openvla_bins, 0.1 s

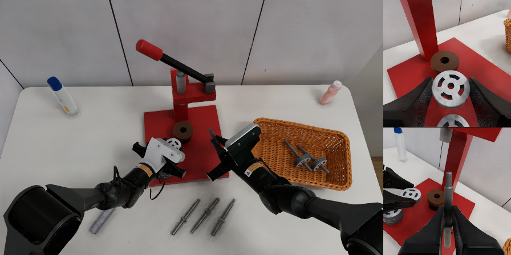R 68 38 827, -55 -50 67, 76 -63 16, 10. L -57 56 898, 46 -45 76, 85 46 -24, 50. Camera 927, 0 -47 -88

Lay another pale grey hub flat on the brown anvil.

127 127 129 129 126 129 0 133 119 134 128 128 128 22
